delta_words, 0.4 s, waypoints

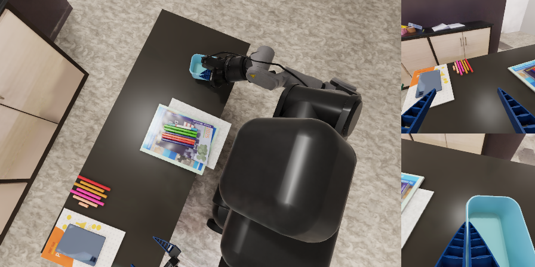R 6 901 414, -72 67 18, 17 -8 98, 3. L -178 782 -253, -76 26 60, 63 5 78, 101. Camera 984, 0 98 18, 100 0 0

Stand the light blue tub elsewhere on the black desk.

R right 34 up 2 away 103 tipaway 2 cw 9 close 3
